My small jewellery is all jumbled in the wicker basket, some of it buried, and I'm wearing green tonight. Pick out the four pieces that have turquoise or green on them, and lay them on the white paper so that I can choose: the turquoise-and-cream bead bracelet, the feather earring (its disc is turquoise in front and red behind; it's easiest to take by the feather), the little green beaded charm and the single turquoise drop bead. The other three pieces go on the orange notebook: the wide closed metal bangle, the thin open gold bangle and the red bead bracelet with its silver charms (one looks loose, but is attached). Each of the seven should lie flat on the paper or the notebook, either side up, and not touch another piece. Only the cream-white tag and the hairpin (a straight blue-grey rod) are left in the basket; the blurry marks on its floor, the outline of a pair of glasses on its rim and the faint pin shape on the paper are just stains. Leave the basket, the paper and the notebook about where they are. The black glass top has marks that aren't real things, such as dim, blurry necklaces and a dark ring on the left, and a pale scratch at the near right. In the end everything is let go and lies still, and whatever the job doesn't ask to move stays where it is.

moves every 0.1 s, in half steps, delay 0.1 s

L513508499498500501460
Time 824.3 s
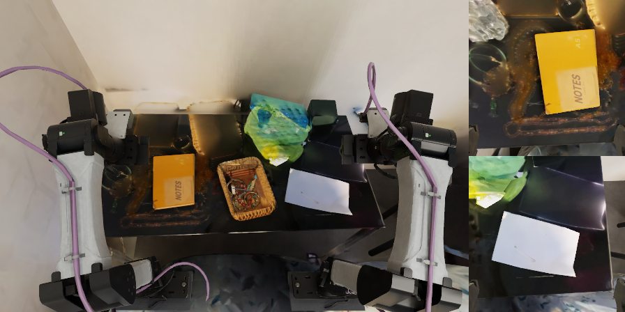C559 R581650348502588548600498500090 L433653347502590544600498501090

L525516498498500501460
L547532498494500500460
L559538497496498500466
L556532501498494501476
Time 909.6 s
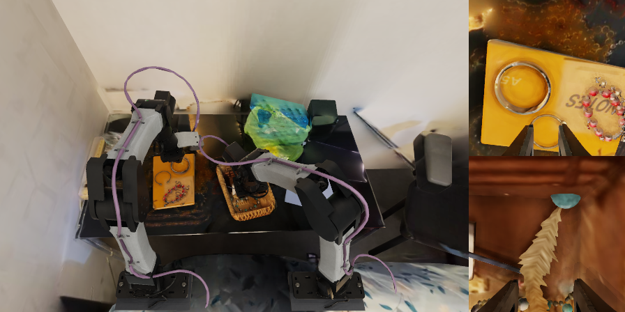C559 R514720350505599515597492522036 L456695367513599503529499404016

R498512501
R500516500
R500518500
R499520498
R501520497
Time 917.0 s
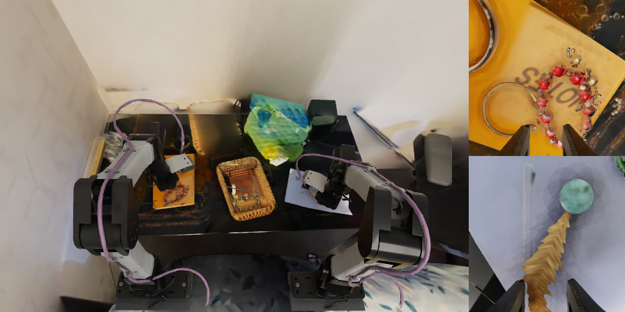C559 R576721343495599511552493585027 L450709350513599504558496418021

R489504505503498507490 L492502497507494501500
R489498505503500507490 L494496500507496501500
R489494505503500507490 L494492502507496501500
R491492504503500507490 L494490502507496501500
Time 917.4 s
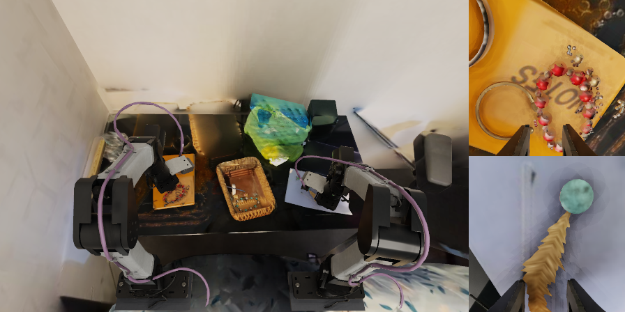C559 R576723343495599511552493585027 L449710349513599504559496419021

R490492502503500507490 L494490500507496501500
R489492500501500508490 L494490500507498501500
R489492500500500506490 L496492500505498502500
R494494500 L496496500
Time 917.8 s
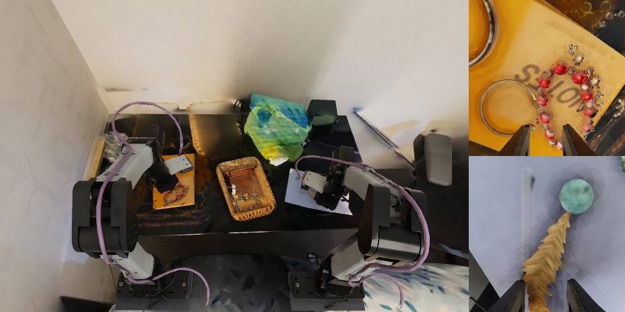C559 R575723343494599512552493585027 L449709350512599506559497420021

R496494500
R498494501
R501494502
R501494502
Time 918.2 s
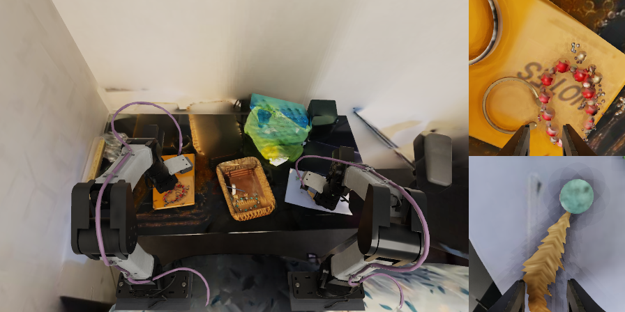C559 R574723343492599511552495585027 L449709350512599507560498420021

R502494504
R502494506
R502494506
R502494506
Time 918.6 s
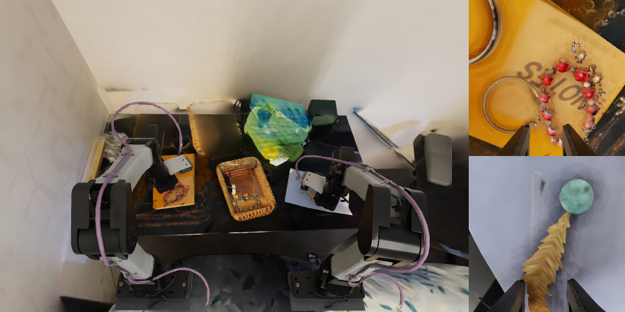C559 R574722342492599511552495585027 L449709350511599507560498420021

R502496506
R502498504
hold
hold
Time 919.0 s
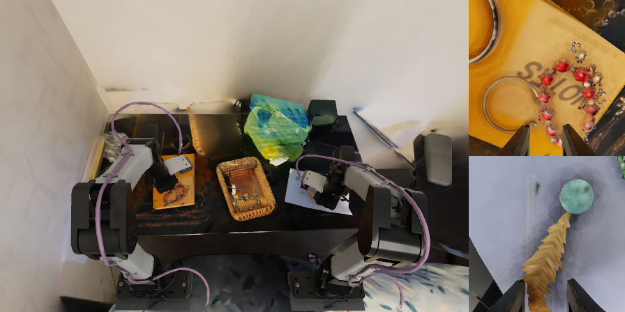C559 R574722343492599512552494585027 L448709350511599507560498420021

hold
R500502500500500500514 L497504508
R500500500500500500511 L491506515
R500492500500500500510 L480512530499500503500
R500484500 L470518544
R485458500500494500483 L465522557497504503500
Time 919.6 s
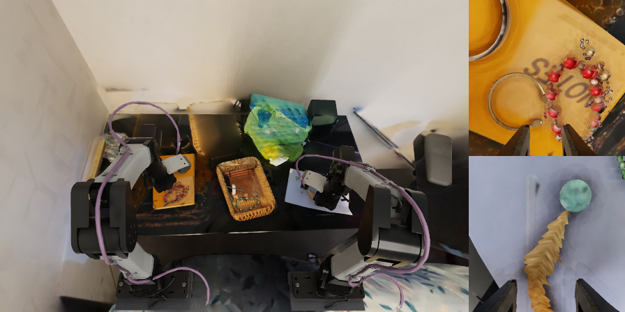C559 R574721343492599512552494585038 L446709351511599507561499421021

R471438499500490500483 L463524558497504503500
R453428495498484501490 L473520545497506503500
R438432491494480500500 L482516531499506503500
R433440484489478500500 L489512522499506503500
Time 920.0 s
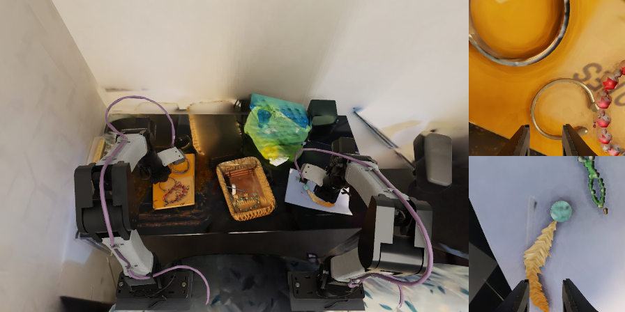C559 R570711346492598515547491588021 L441712359510599506562499422021

R455466479487486501500 L492510518499506503500
R454470478489488500500 L495516515
R444470479489486500500 L497524510
R428458488492480501500 L499528509
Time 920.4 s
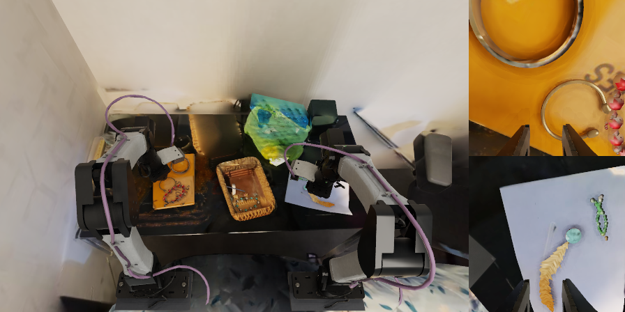C559 R562704345490599511538493592021 L440713360509599506561500421021

R419466492494478500500 L499532507
R418482490491480499500 L499534503
R414498485488480498500 L499534498496504500500
R442508489488488498500 L501528497494504500500
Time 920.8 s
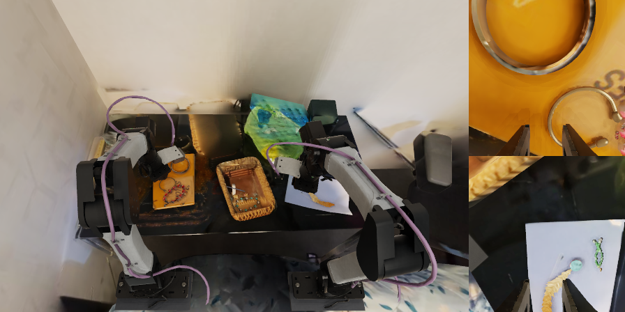C559 R548697345488599510524493597021 L440714361509599507561501421021

R443512493490490497500 L501526497496502500500
R435512494490488497500 L501526497496502500500
R418512499493484499500 L501526497496502500500
R435512498493486499500 L501524497494502500500
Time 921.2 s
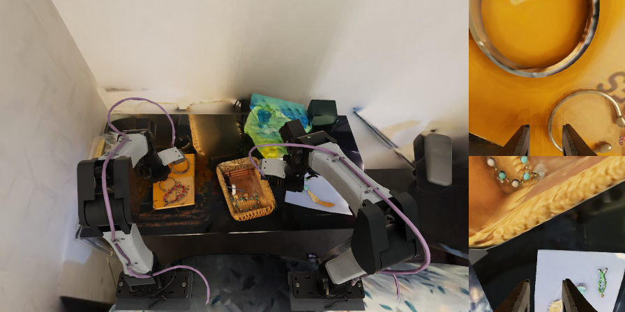C559 R537697345487599506515496599021 L440716361509599508561501421021

R440524496493488499500 L501524497493502499500
R436534498493486499500 L501526497493504499500
R424542499493482499500 L501524497496504500500
R425550502496480500500 L502522499
